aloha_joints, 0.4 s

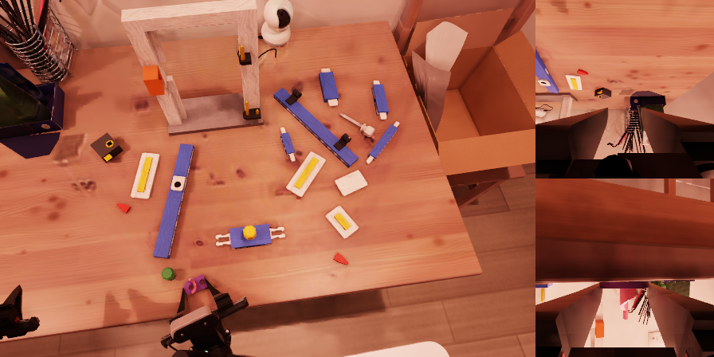R joints 76 129 65 22 52 35, 250 125 14, 87 25 -43, -28 96 0, 46. L joints 38 54 39 -30 28 26, 269 404 170, 76 1 -65, 0 100 1, 38. Camera 152 -4 752, 40 -7 -91, -16 -99 0
[0.659, 0.950, 0.680, -0.525, 0.493, 0.450, 0.44, 1.325, 2.254, 1.131, 0.376, 0.903, 0.607, 0.52]

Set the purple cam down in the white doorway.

[0.659, 0.950, 0.680, -0.525, 0.493, 0.450, 0.44, 1.311, 2.161, 1.156, 0.251, 0.885, 0.603, 0.00]
